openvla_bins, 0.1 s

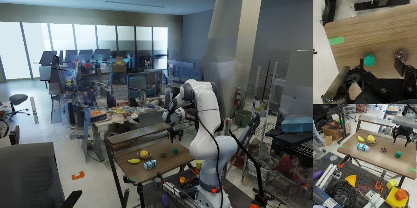R 165 317 1609, 5 96 29, -92 15 -36, 69. Camera 920, 0 -95 -31

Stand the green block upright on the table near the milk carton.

128 132 132 128 129 129 200
